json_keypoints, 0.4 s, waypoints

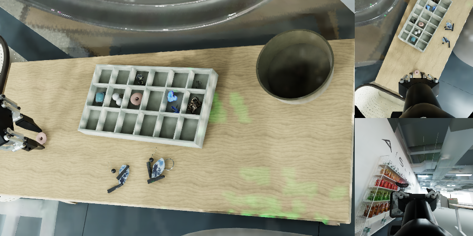R -10 -888 925, 28 -86 44, -96 -25 11, 98. L 327 457 233, 0 0 -100, -89 -45 0, 34. Camera 151 -185 933, 27 45 -85, 16 -89 -42
{"right": {"points": [-43.1, -785.6, 872.8, 46.7, -873.4, 918.9, -66.9, -903.2, 932.1]}, "left": {"points": [326.9, 457.6, 353.0, 303.1, 445.1, 233.0, 350.9, 469.3, 232.9]}}

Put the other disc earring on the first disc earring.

{"left": {"points": [328.4, 456.9, 351.8, 312.9, 448.6, 231.8, 343.4, 464.0, 231.7]}}
